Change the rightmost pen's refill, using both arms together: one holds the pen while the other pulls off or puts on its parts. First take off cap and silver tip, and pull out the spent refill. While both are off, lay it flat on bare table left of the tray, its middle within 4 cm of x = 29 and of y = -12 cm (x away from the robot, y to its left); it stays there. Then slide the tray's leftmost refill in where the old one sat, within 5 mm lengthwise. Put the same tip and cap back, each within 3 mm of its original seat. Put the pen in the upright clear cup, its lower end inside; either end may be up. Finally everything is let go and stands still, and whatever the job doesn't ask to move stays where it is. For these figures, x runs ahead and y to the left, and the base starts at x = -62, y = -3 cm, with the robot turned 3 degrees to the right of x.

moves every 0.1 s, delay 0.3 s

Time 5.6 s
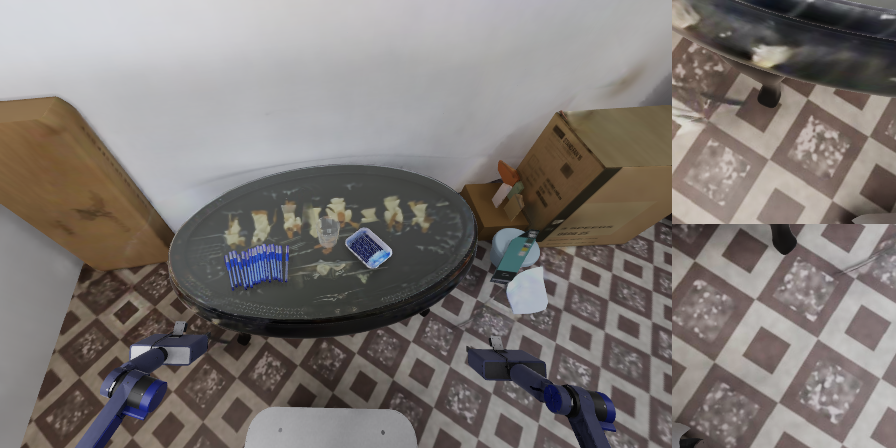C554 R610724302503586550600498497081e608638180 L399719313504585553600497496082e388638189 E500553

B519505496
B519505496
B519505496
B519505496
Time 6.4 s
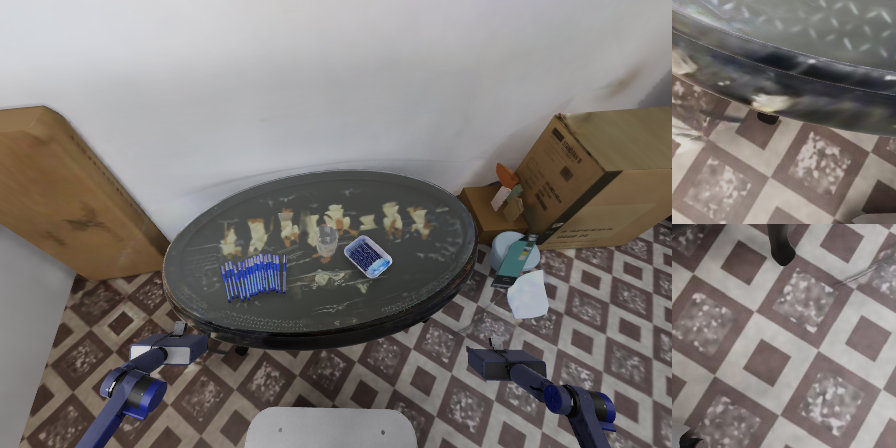C554 R606725305503586550600498498081e605639183 L395721313504585553600497497082e385639189 E500553

B519505496
B519505496
B519505496
B519506496
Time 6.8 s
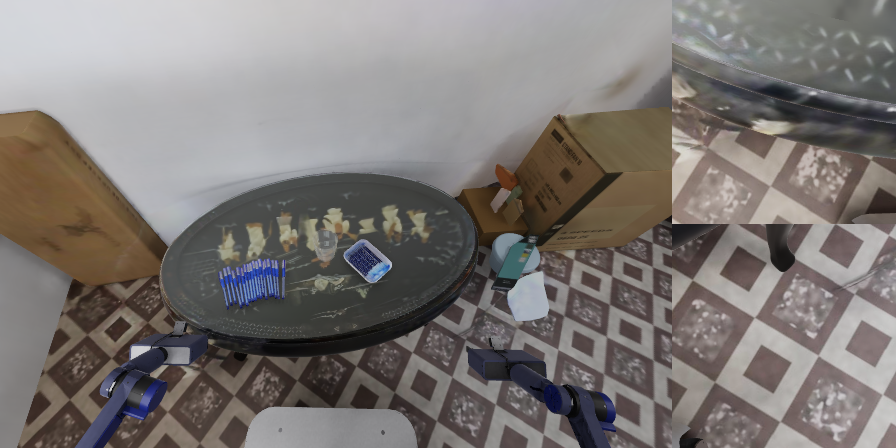C554 R611725305502586550600498499081e612639183 L400720311503585553600497498082e391639187 E500553

B519506496
B519505496
B519505496
B518505496
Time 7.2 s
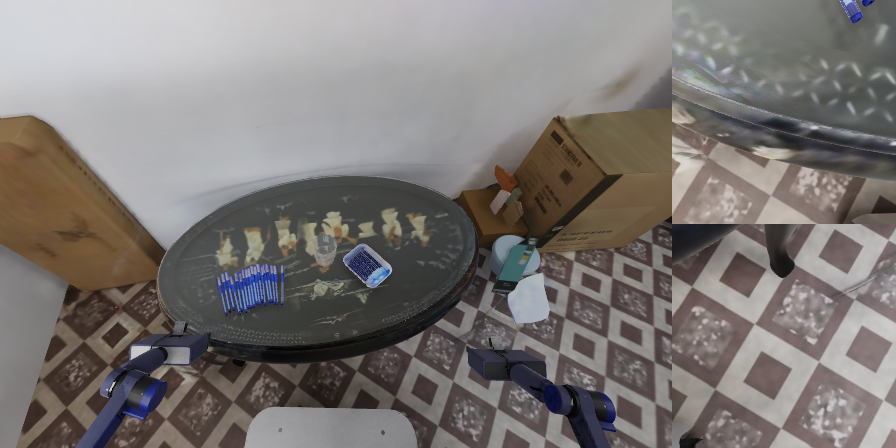C554 R610725304503586550600498498081e609639182 L399720313504585553600497497082e389639189 E500553

B518505496
B518505496
B519505496
B519505495
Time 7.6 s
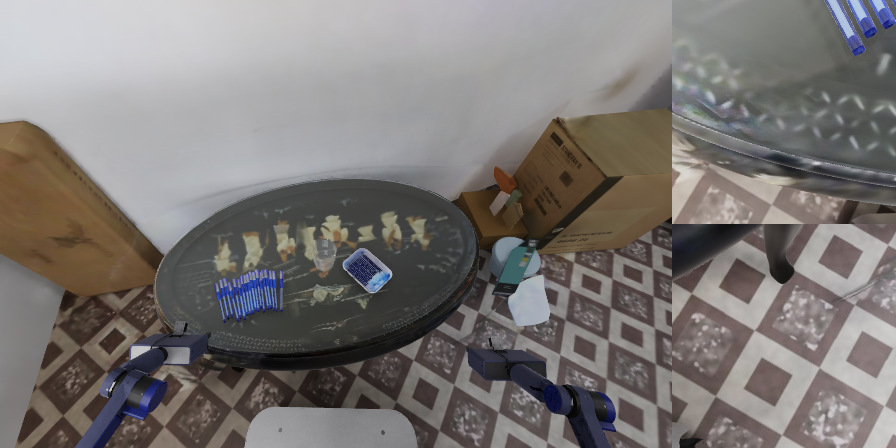C554 R610724298503586550600498497081e608638177 L399720309504585553600497496082e388638186 E500553

B519505495
B519505496
B519505496
B518505496
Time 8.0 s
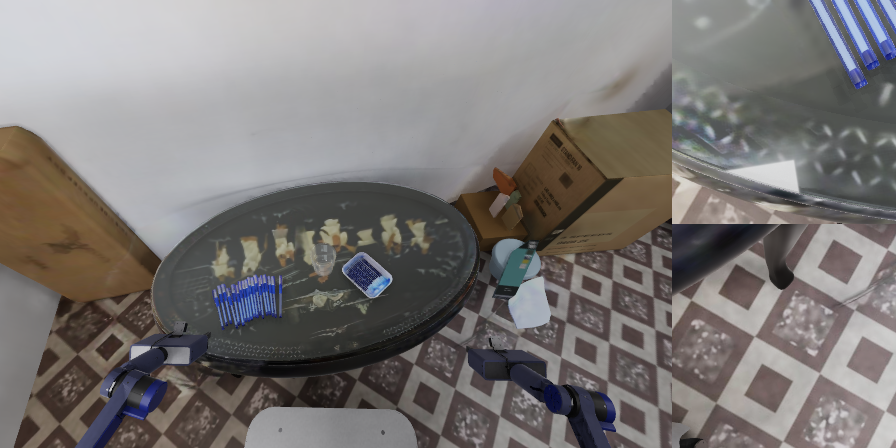C553 R612724310503586550600498498081e611639189 L401720319504585553600497497082e391638195 E500553

B518505496
B518505496
B519505496
B519505496
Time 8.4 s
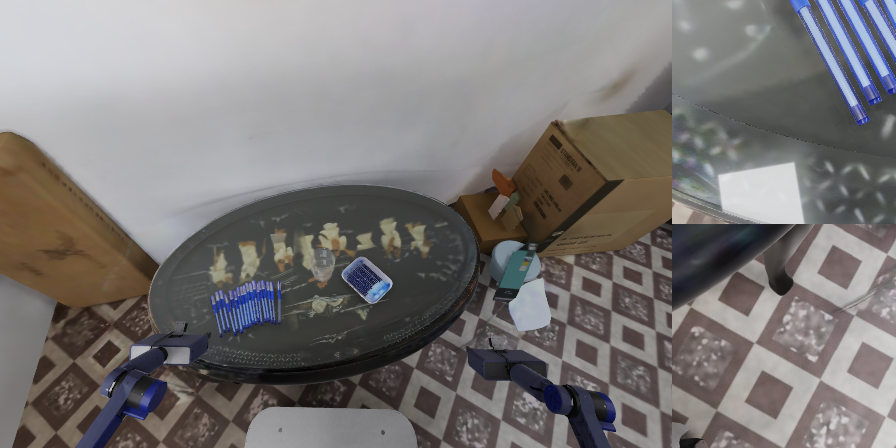C555 R609724301503586550600498498081e608638180 L398719310504585553600497497082e388638186 E500553

B519505496
B519505496
B518505496
B518505496
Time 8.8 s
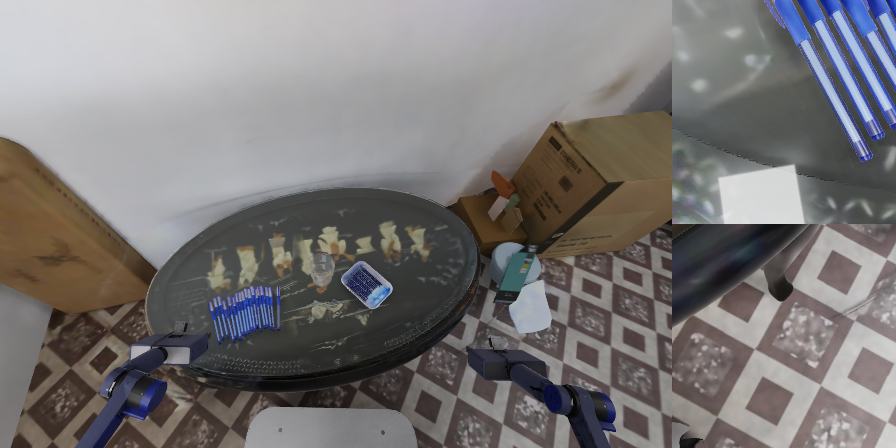C555 R609723302503586550600498498081e608638180 L398719310504585553600497497082e388637186 E500553

B518505495
B519506496
B519506496
B519506496
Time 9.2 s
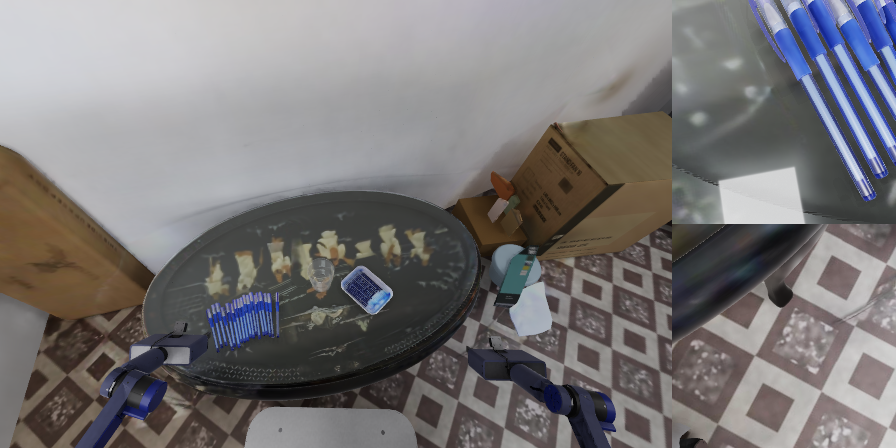C554 R610729304503586550600498498081e609643183 L399724313504585553600497497082e389643190 E500553

B519505496
B519505496
B519505496
B519505496
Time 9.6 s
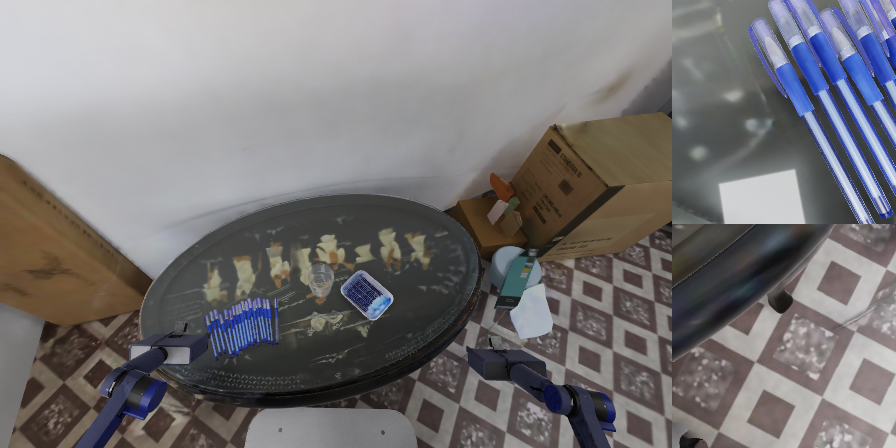C554 R609725301503586550600498498081e608639180 L398720311504585553600497497082e388639187 E500553

B518505496
B518505496
B518505495
B518505496
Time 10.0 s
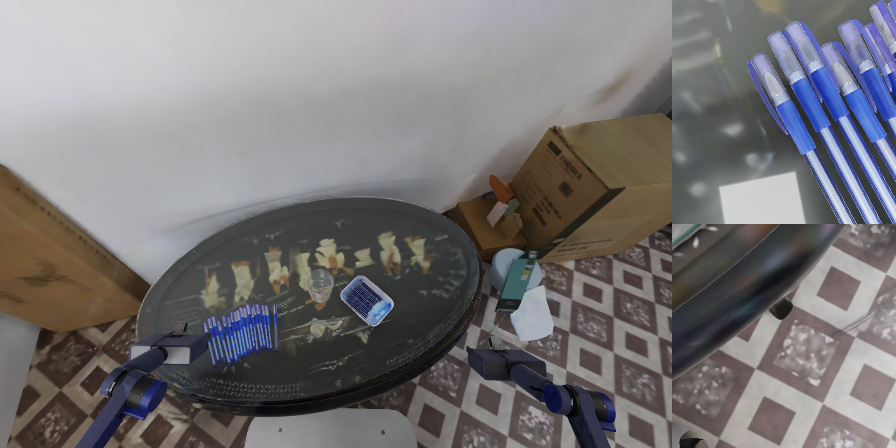C554 R613724303503586550600498498081e612638182 L402719312504585553600497497082e392638188 E500553

B519505496
B519505496
B519505496
B519505496
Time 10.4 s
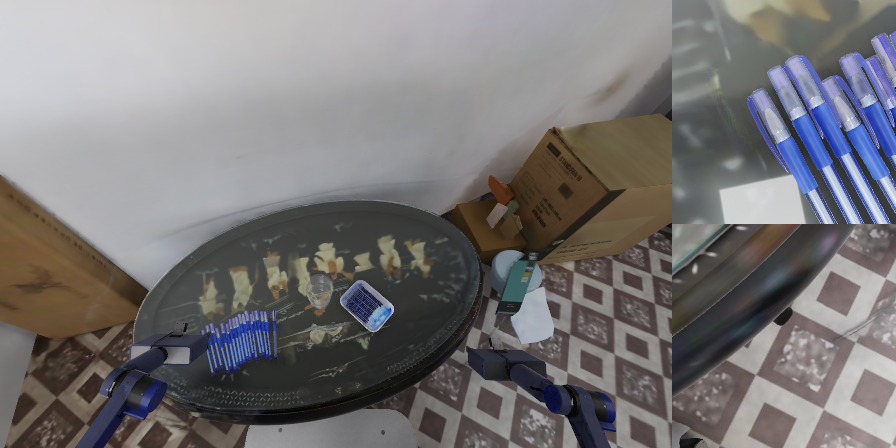C554 R609725301503586550600498498081e608639180 L398721310504585553600497497082e388639187 E500553

B519505496
B518505496
B518505496
B518505496
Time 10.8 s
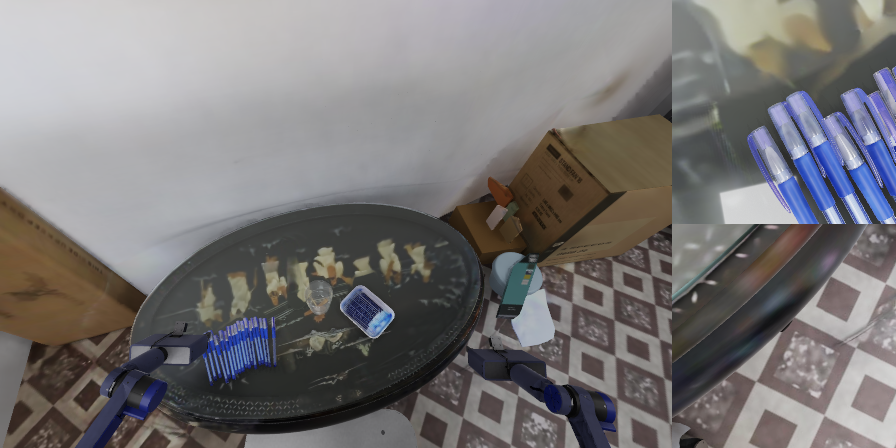C554 R612729302502586550600498499081e612643180 L401725310503585553600497498082e392643186 E500553

B518505496
B519505496
B519505495
B519506495
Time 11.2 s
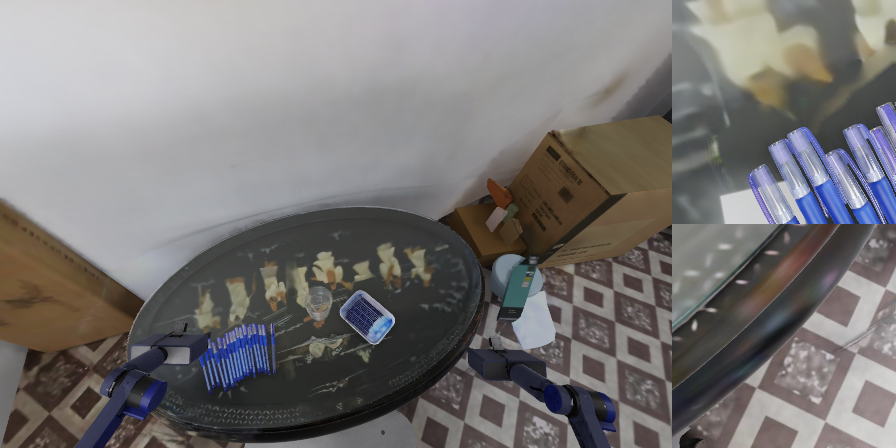C555 R611727300503586550600498498081e610641178 L400723309504585553600497497082e390641185 E500553

B519506496
B519506496
B519505496
B518505496
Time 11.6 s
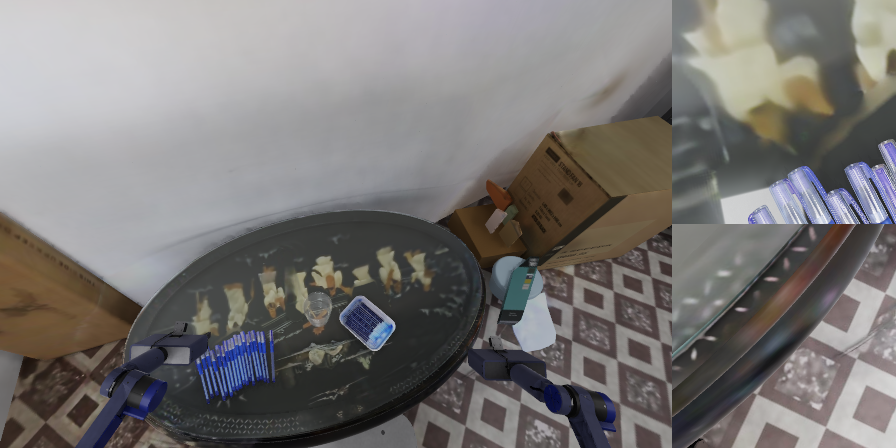C554 R608725302503586550600498498081e606639180 L396720311504585553600497497082e386639187 E500553

B518505496
B518505496
B518505496
B519505496
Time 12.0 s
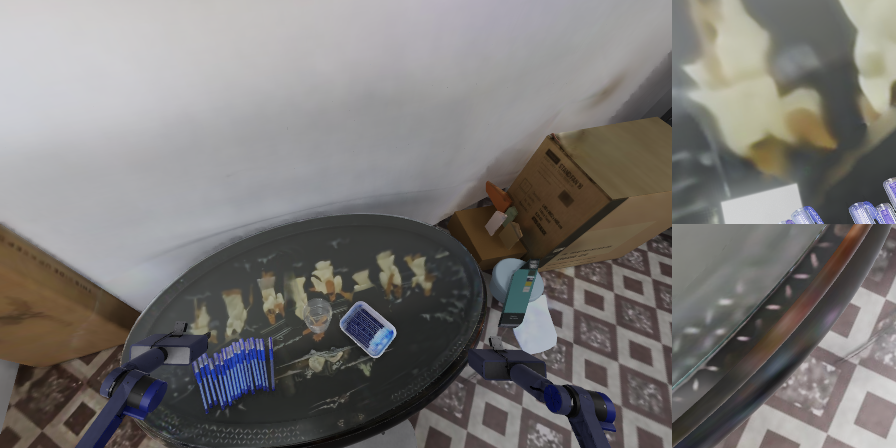C555 R607726300503586550600498497081e605640179 L396721311504585553600497496082e385640187 E500553

B519505496
B519505496
B519505496
B518505496
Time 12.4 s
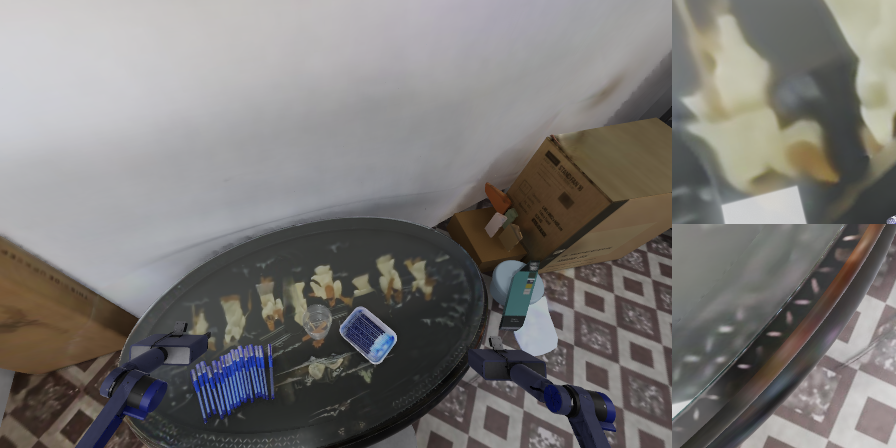C555 R611729301503586550600498498081e610644179 L400725310504585553600497497082e390644186 E500553

B518505496
B518505496
B519505496
B519505495
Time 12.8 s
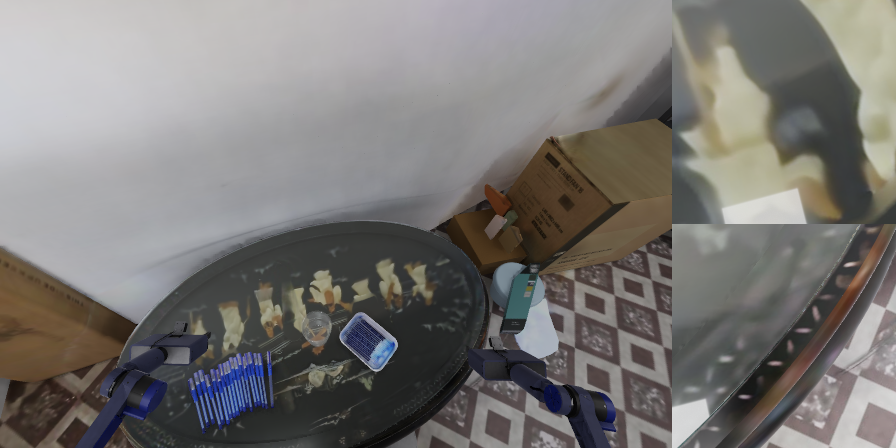C554 R610727301503586550600498498081e609641180 L399722311504585553600497497082e389641187 E500553

B519505495
B514504497
B509503498
hold
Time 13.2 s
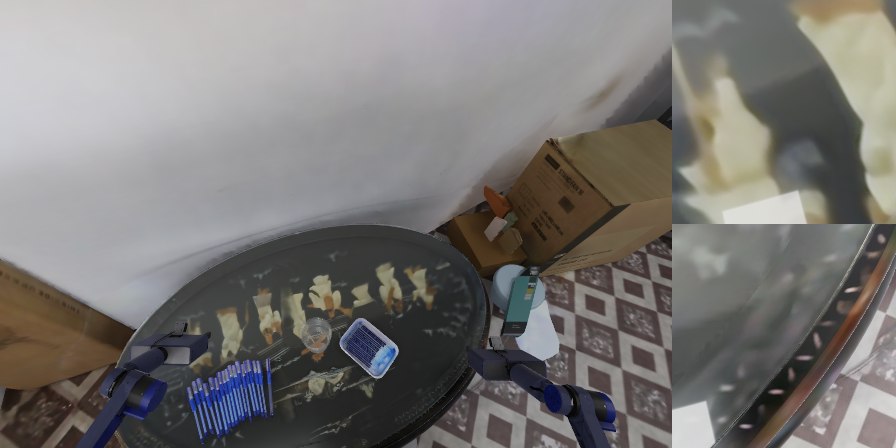C554 R610722308503586550600498498081e610636186 L399718317504585553600497497082e390636192 E500553

hold
hold
hold
E500615
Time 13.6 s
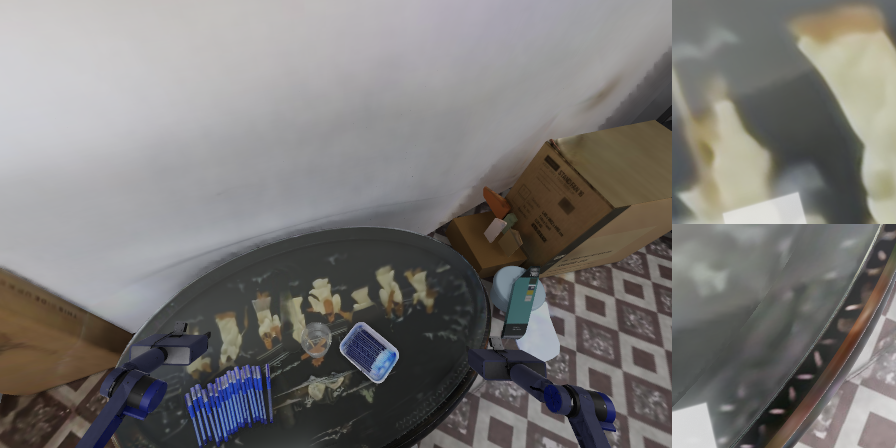C554 R612726299503586550600498498081e611640178 L401721309504585553600497497082e391640185 E500555

E500615
E500573
E500519
hold
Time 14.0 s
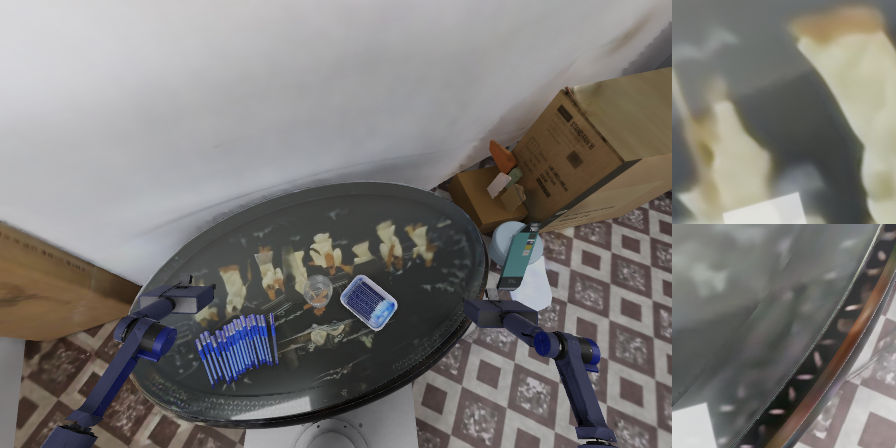C563 R608723300503586550600498498081e607637179 L397718309504585553600497497082e387637185 E500565

hold
L501501499e500500500
L504502498e499500500
L508504496499499500500e499500501
L513506494498498500500e499500502
L516507492497497501500e499500502
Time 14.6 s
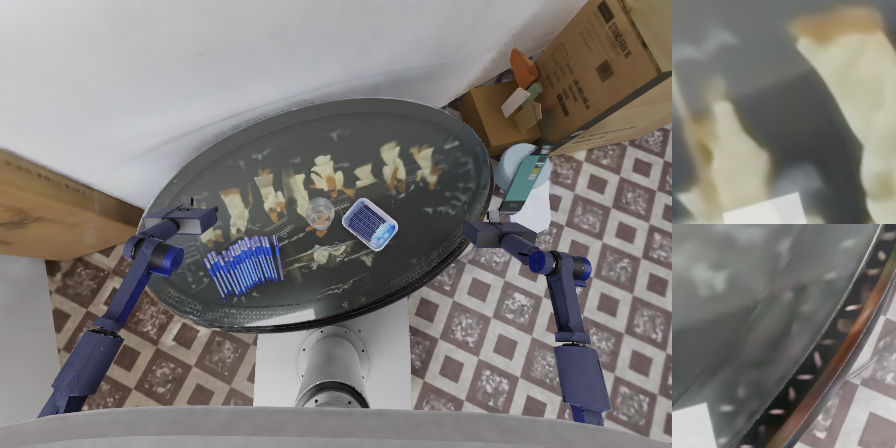C578 R610715298503586550600498498081e609629177 L400711308504585553600497497082e389629184 E500576

L519508490497497501500e498500502
L522508489498497501500e498499501
L523509487498496501500e498499501
L525509486499496502500e497499501
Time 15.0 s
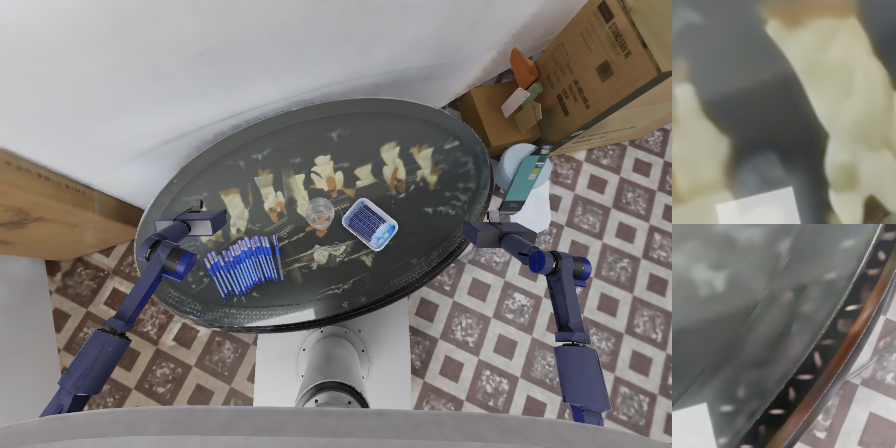C578 R610715298503586550600498498081e609629177 L407713305502586550600497502082e389629185 E500576

L526508485500496502500e497499501
L527507483501496502500e498499501
L528506482501496501500e498499501
L529505482502496501500e499499501
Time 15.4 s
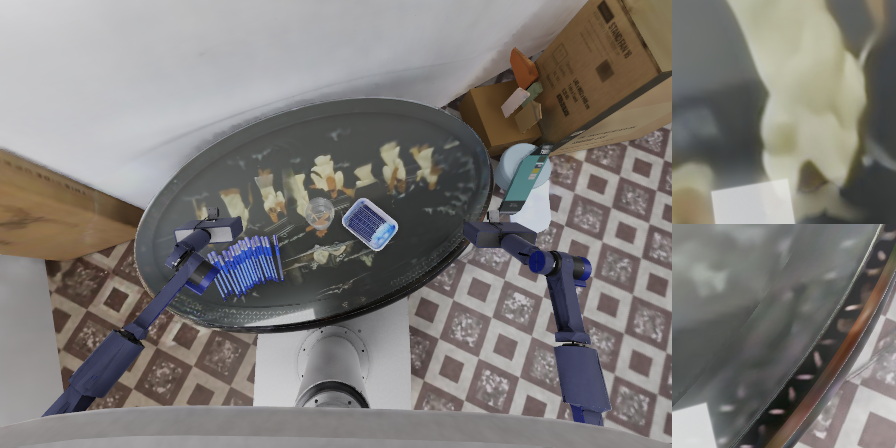C578 R610715298503586550600498498081e609629177 L418717299497587549600498509082e388629185 E500576

L528504482504496501500e499499501
L529502482505497500500e498499500
L528501481505497500500e498499500
L528500481506498499500e499499500
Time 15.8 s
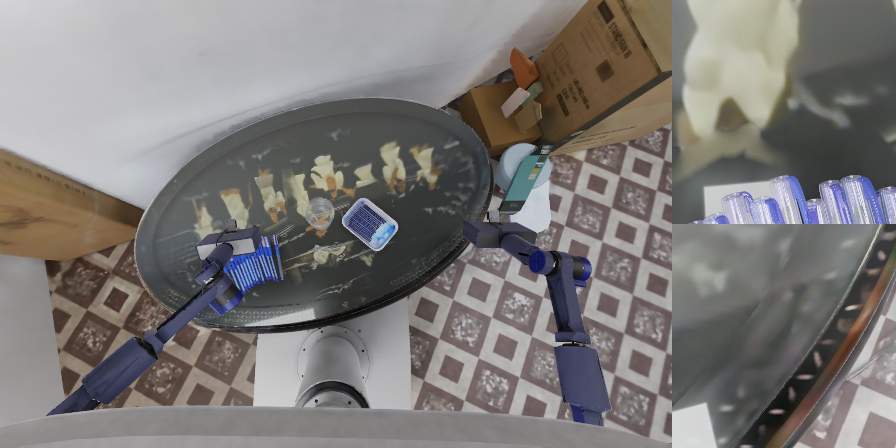C578 R610715298503586550600498498081e609629177 L430719291493585552599498517082e387629186 E500576

L527499482506498498500e499499499
L525498482506498497500e499499500
L524497483506499497500e499499500
L521497484505500497500e499499500
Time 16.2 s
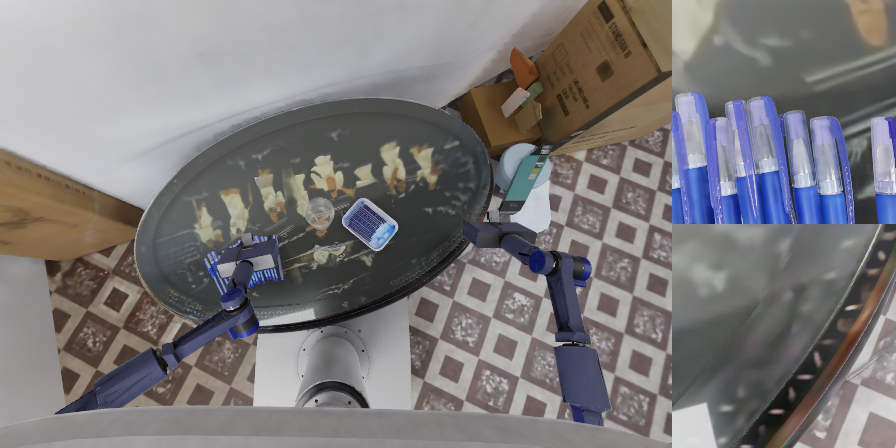C578 R610715298503586550600498498081e609629177 L442719283492581558598494521082e387628186 E500576

L518497487505500497500e500500500
L515498489504499497500e501500500
L511498491503500498500e501500500
L506499495e500500500
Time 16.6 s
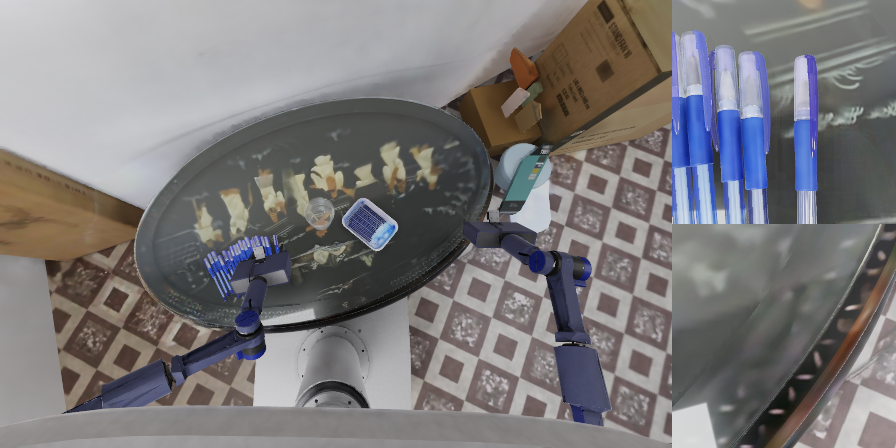C578 R610715298503586550600498498081e609629177 L451718276496576564597487522082e387628186 E500576

L502500498e500500500
hold
hold
hold
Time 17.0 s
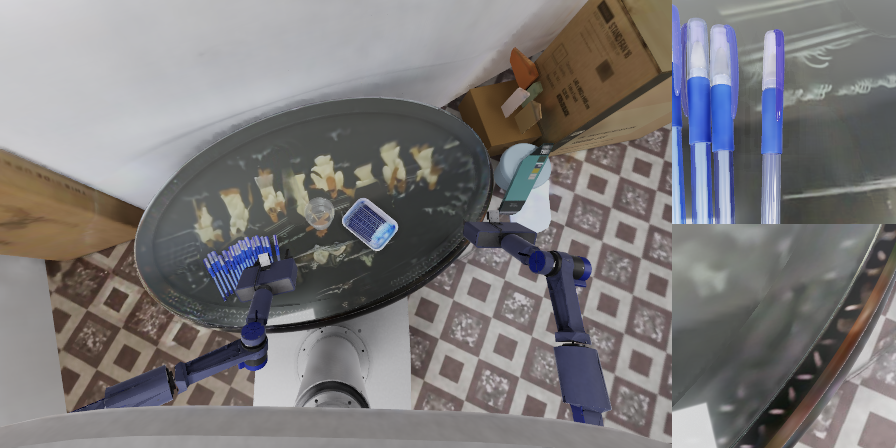C578 R610715298503586550600498498081e609629177 L454717273497575566596485522082e387628186 E500576

hold
L500503501501500500460
L501506503501500500460
L502507503501500500460
L501506503502500500466
L501505503502500501479
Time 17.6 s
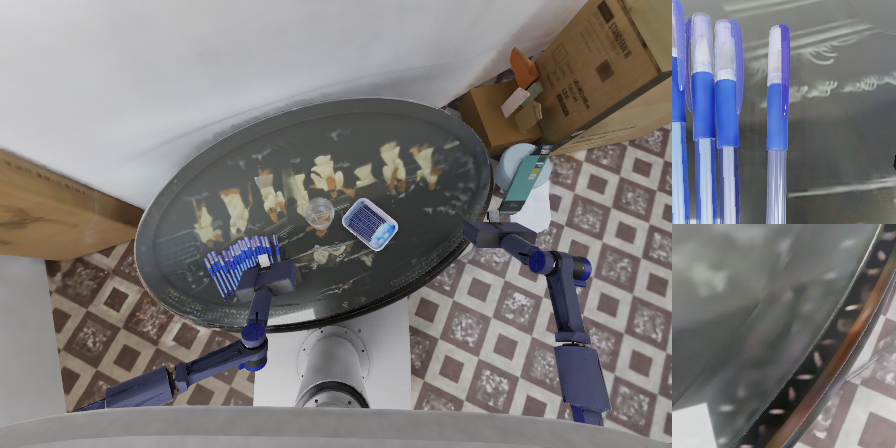C578 R610715298503586550600498498081e609629177 L453719273496575567597486522053e387628186 E500576

L501504502501500501491
L502504502
L501504502
L501503502501500500500
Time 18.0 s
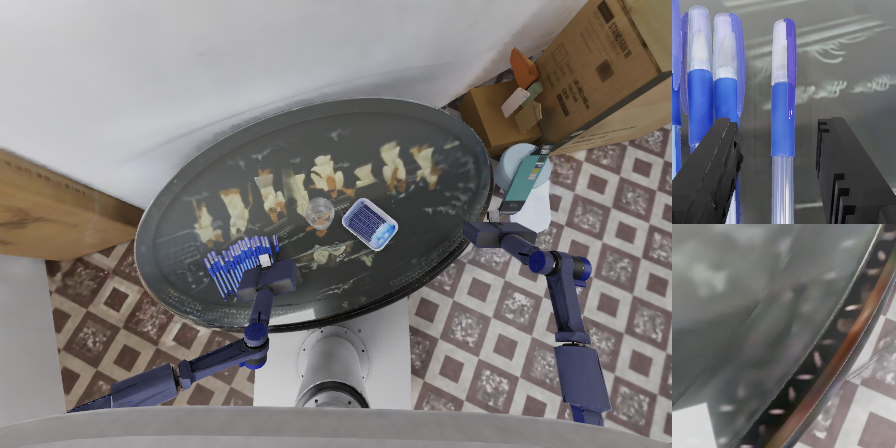C578 R610715298503586550600498498081e609629177 L453722274495573568597486522020e388629188 E500576

L501503502
L501503501
L501502501501500500500
L501502501
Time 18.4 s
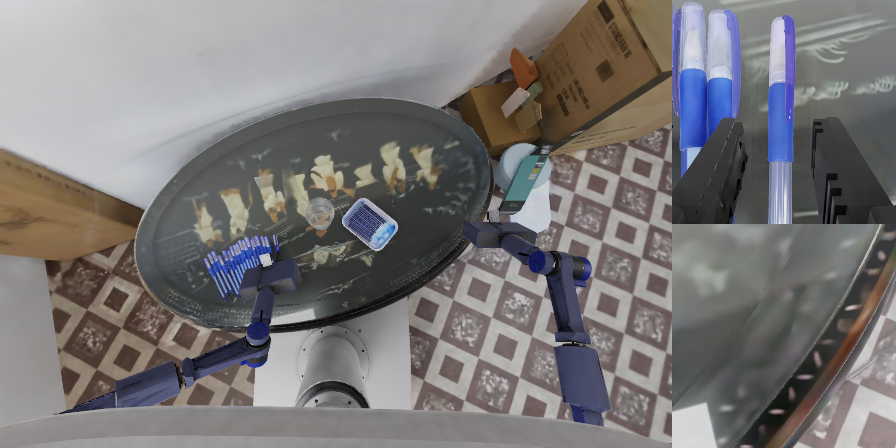C578 R610715298503586550600498498081e609629177 L454723275495572569597486522019e389629189 E500576

L501502501
L501502501
L501502501501500500500
L501502501
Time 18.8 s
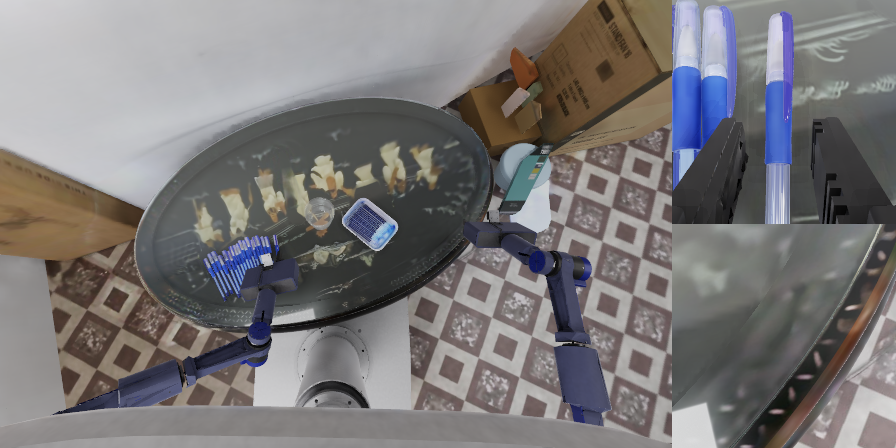C578 R610715298503586550600498498081e609629177 L454724275495572569597486522019e390629189 E500576

L501502501
L500502501
L501502501
L501502502501500501500
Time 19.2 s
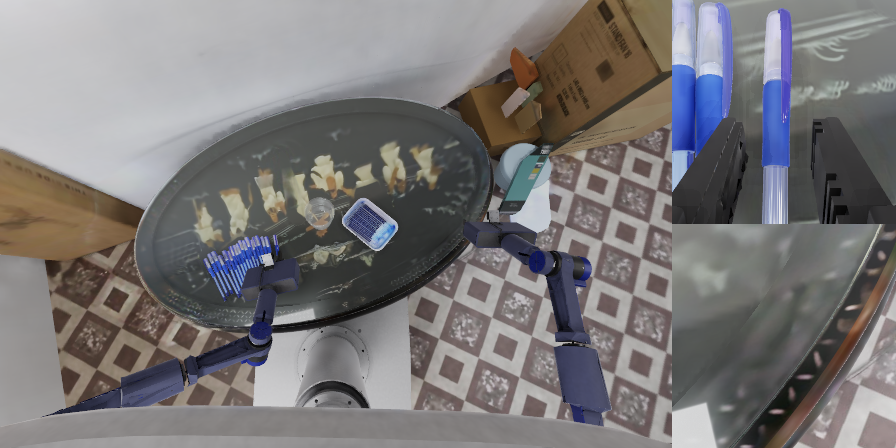C578 R610715298503586550600498498081e609629177 L454725275495571570597486522019e390629190 E500576

L501502501
hold
hold
hold
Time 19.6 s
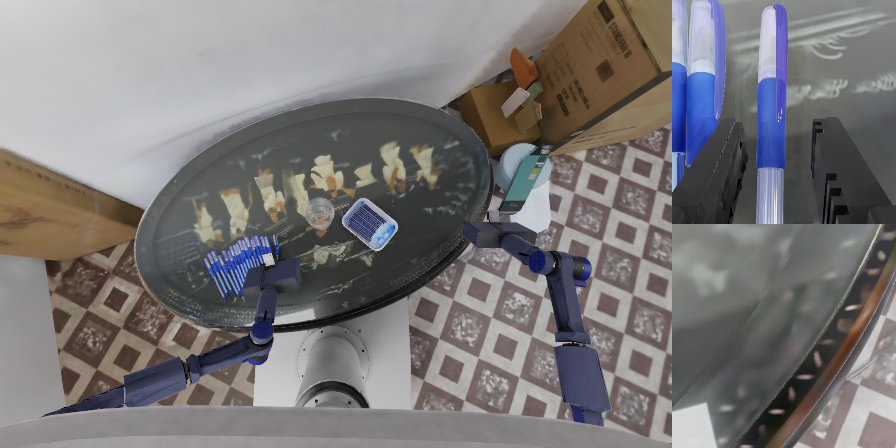C578 R610715298503586550600498498081e609629177 L455726276495571571597486521019e391630191 E500576

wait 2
L499501500
L499502500
L500503500
L500503500
L500502501
L500502501
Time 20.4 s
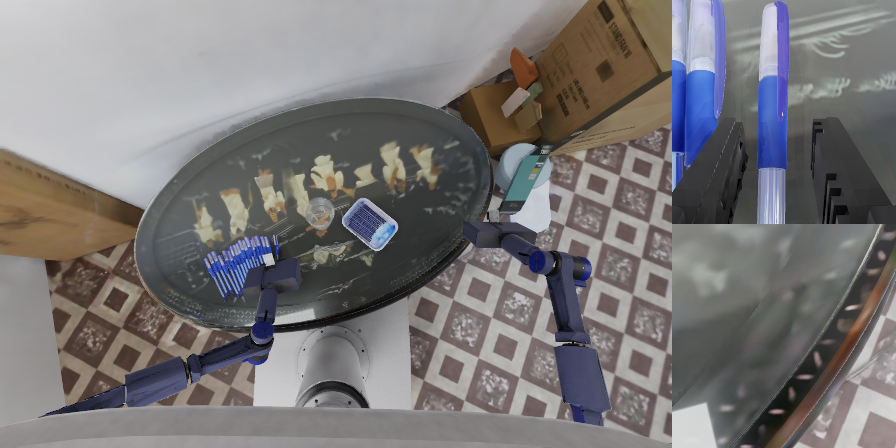C578 R610715298503586550600498498081e609629177 L454726276494571571597486521019e391630191 E500576

L499502500
L499502500
L500502500
L500502500
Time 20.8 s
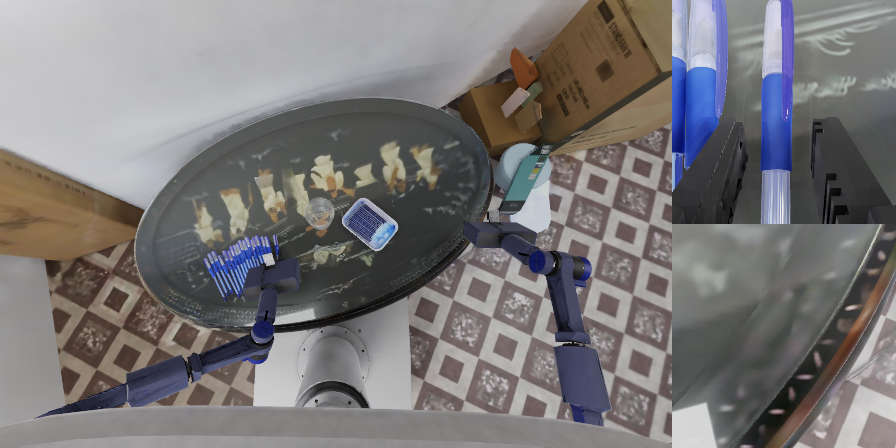C578 R610715298503586550600498498081e609629177 L454727276494571571597486522019e392630192 E500576

hold
L500502500
L500502500
L500501500500500500481
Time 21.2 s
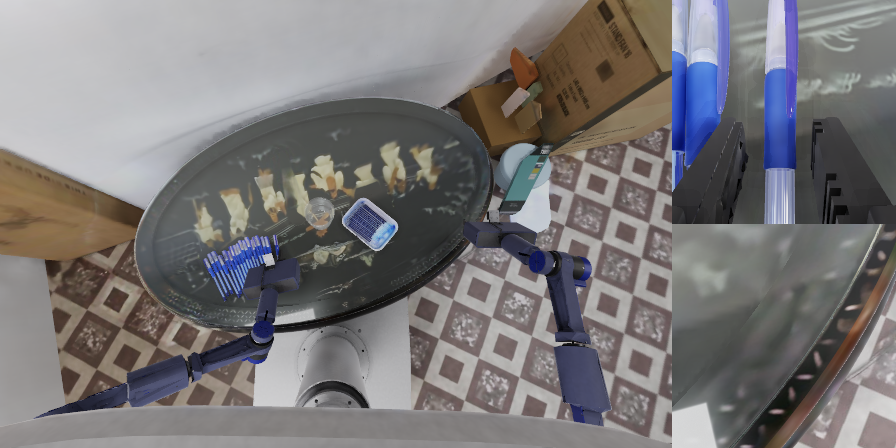C578 R610715298503586550600498498081e609629177 L454728276494571571597486522019e392630192 E500576

L501501500500500499481
L501500500500500499491
L500500500500500500491
L499500500500500500491
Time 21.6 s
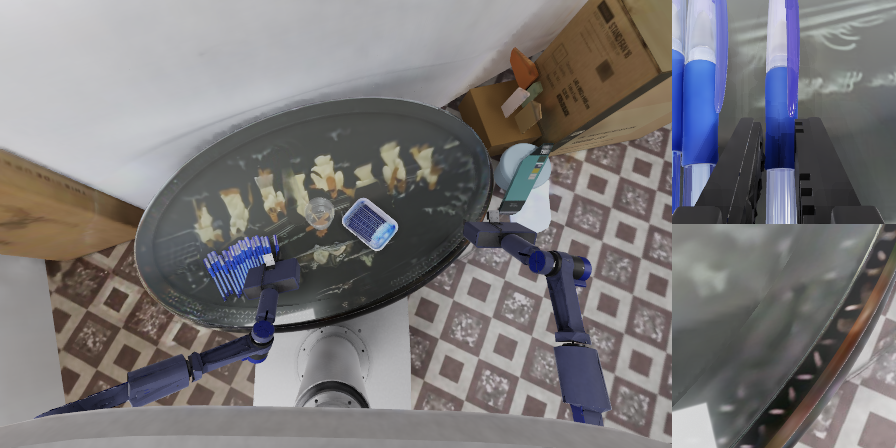C578 R610715298503586550600498498081e609629177 L454728276495570571597486521009e392630192 E500576

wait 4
R498500500e500500500
R493501500499501502500e499500501
R485503499498502504500e498501503
R476504498497503506500e497501505
R469505498496504508500e496502507
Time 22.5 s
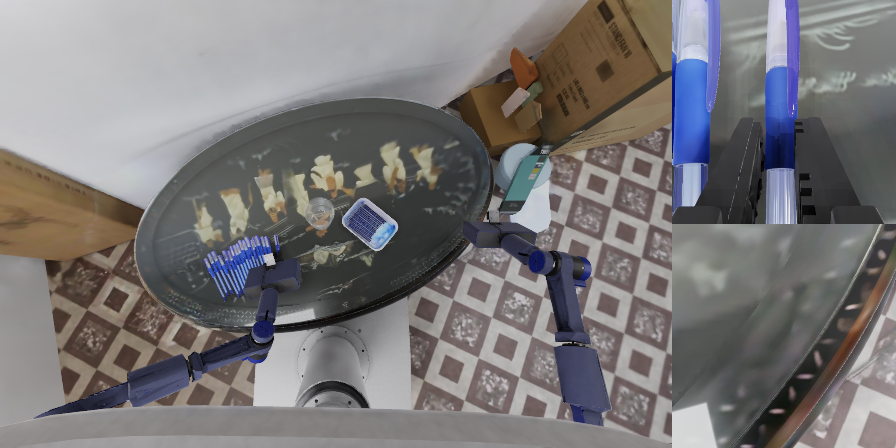C578 R609715299502587550600499497081e609629178 L455728276495570571597485521009e392630192 E500576

R463506497495505509500e495502509
R457506496495506509500e494503510
R452505494494506510500e493503511
R448504492492507510500e493503513
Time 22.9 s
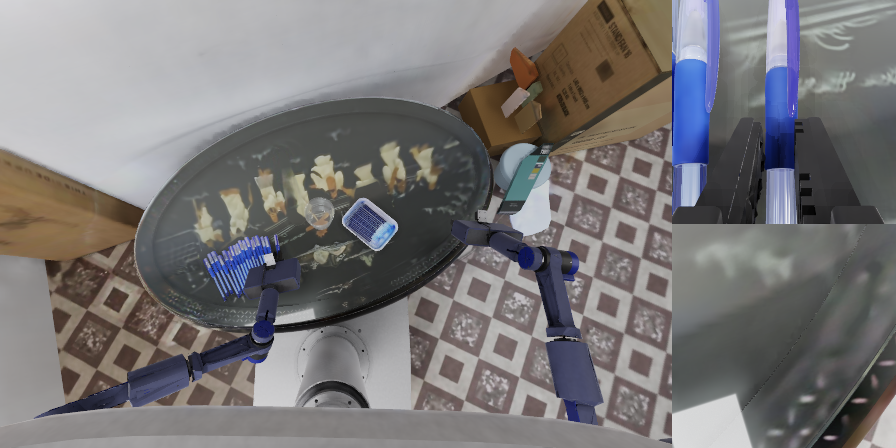C578 R594718297494589544599512489081e607630181 L455728276495570571597485521009e392630192 E500576

R446503491491507510500e493503515
R444501490491507510500e492503516
R443499487490508510500e492503516
R443497484489508508500e491502517
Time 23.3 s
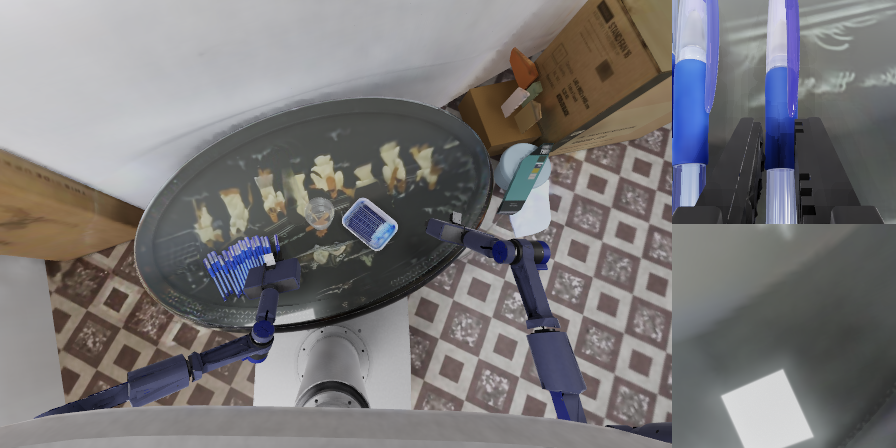C578 R575720295486592536595524477081e605631186 L455728276495570571597485521009e392630192 E500576

R445496482489508507500e491502518
R447494481489508505500e491502518
R450493479488508504500e491501519
R453492478489508503500e492501519
